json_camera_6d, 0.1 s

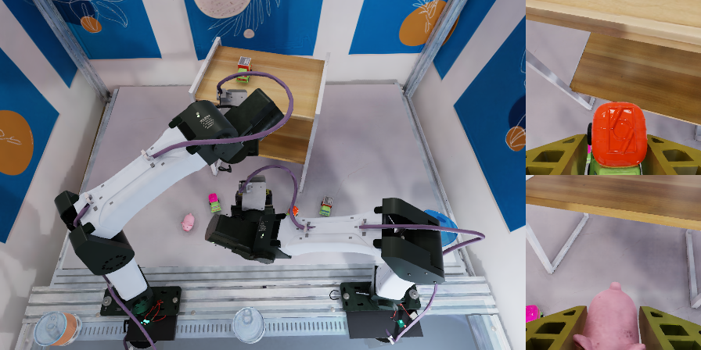R -24 47 764, -3 -59 80, 100 -2 1, 31. L -66 -88 671, -8 -23 97, 100 -2 8, 31. Camera 850, -1 -50 -87
{"right": {"position": [-0.024, 0.047, 0.764], "rotation": [-0.012, -0.804, -0.595, 1.000, -0.024, 0.013], "gripper": 0.031}, "left": {"position": [-0.066, -0.088, 0.671], "rotation": [0.000, -0.973, -0.230, 0.996, -0.019, 0.083], "gripper": 0.031}}

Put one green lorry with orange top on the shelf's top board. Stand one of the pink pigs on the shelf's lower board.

{"right": {"position": [-0.011, 0.016, 0.758], "rotation": [-0.001, -0.793, -0.610, 0.995, 0.058, -0.076], "gripper": 0.026}, "left": {"position": [-0.075, -0.112, 0.642], "rotation": [0.076, -0.965, -0.250, 0.995, 0.089, -0.041], "gripper": 0.025}}
